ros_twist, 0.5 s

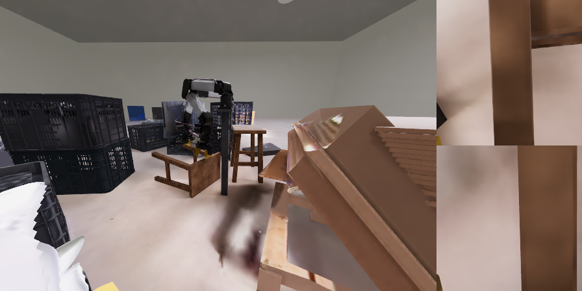R 306 -35 247, -27 10 -96, 54 84 -7, 76. L 156 281 250, 18 32 -93, 87 -49 0, 75. Camera -48 1111 545, 11 -96 -26, -99 -11 0

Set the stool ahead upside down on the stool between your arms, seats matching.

right_twist: {linear: {x: 0.000, y: 0.000, z: 0.000}, angular: {x: 0.01, y: 0.01, z: 0.01}}
right_gripper: {position: 0.076}
left_twist: {linear: {x: 0.001, y: -0.002, z: 0.000}, angular: {x: 0.00, y: 0.01, z: 0.00}}
left_gripper: {position: 0.076}
